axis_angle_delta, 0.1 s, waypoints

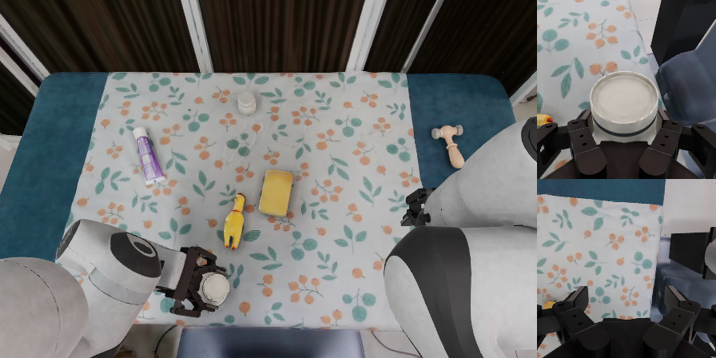R 330 -242 305, -2 0 -100, -100 -2 2, 85. L 309 105 62, -16 -61 -77, -97 25 1, 63. Camera 211 -16 867, 41 0 -91, -3 -100 -1

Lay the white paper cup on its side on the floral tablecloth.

left position: -1.3 0.0 2.5; rotation: 0.96 -0.27 0.09 11.5; gripper: 6.3
